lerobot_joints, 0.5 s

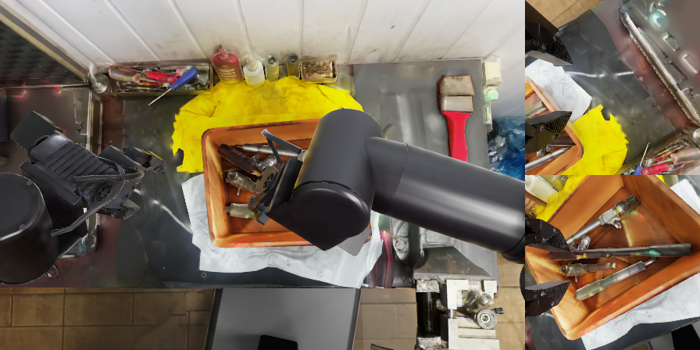R joints -85 -10 89 -91 66 -69 37, 350 107 136, 9 28 -96, -94 35 1, 43. L joints -158 68 -173 -141 -166 -33 57, 308 315 172, 0 1 -100, 92 -39 -1, 70. Camera 300 53 858, 10 9 -99, 20 -98 -7
{"right_j1.pos": -85.1, "right_j2.pos": -9.6, "right_j3.pos": 89.2, "right_j4.pos": -91.4, "right_j5.pos": 65.5, "right_j6.pos": -68.8, "right_j7.pos": 36.8, "right_grip.pos": 42, "left_j1.pos": -158.2, "left_j2.pos": 67.9, "left_j3.pos": -172.8, "left_j4.pos": -141.4, "left_j5.pos": -166.3, "left_j6.pos": -32.6, "left_j7.pos": 56.8, "left_grip.pos": 68}

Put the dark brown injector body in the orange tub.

{"right_j1.pos": -92.5, "right_j2.pos": -18.1, "right_j3.pos": 91.5, "right_j4.pos": -92.5, "right_j5.pos": 42.1, "right_j6.pos": -68.5, "right_j7.pos": 53.3, "right_grip.pos": 68, "left_j1.pos": -158.2, "left_j2.pos": 67.9, "left_j3.pos": -172.8, "left_j4.pos": -141.4, "left_j5.pos": -166.3, "left_j6.pos": -32.6, "left_j7.pos": 56.8, "left_grip.pos": 68}
